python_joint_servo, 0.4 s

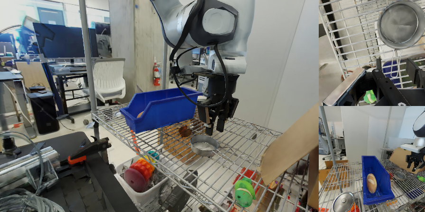R joints 26 39 -28 -109 26 140 79, 616 -14 108, -2 -2 -100, 99 -10 -2, 42. Camera 231 -254 333, 56 75 -35, 80 -59 3
arm.servo_j([0.450, 0.679, -0.484, -1.907, 0.448, 2.444, 1.382])
arm.gripper.move(0.042)

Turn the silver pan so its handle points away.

arm.servo_j([0.379, 0.743, -0.444, -1.830, 0.487, 2.457, 1.317])
